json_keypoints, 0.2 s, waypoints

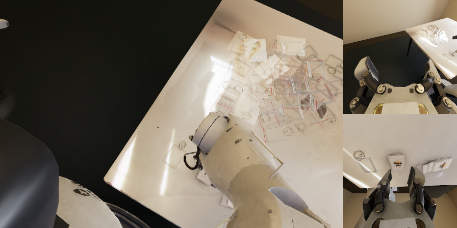R 365 -138 47, 0 -1 -100, -2 -100 1, 44. L 354 458 309, 90 -34 -28, -35 -94 2, 126. Camera 115 -188 962, 33 23 -92, 57 -82 0
{"right": {"points": [365.0, -137.5, 166.7, 365.9, -106.4, 46.5, 364.5, -170.0, 46.9]}, "left": {"points": [246.4, 499.1, 341.9, 328.8, 389.8, 310.3, 379.7, 526.8, 307.1]}}

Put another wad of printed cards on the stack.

{"right": {"points": [365.4, -137.7, 166.8, 378.9, -109.4, 46.6, 351.7, -167.6, 47.0]}}
